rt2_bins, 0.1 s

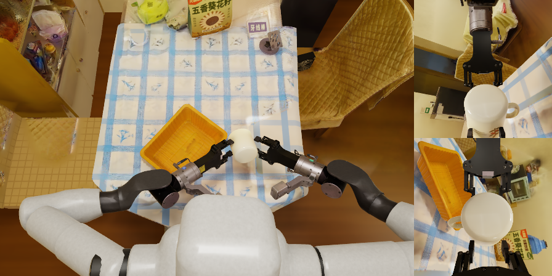R 355 -141 213, 53 80 -28, 44 3 90, 45. L 344 -43 216, 57 -78 -27, -44 -2 -90, 45. Camera 33 38 1174, 34 -1 -94, -1 -100 1

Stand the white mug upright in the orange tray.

0 132 134 131 129 108 130 97 132 135 132 128 107 122 95
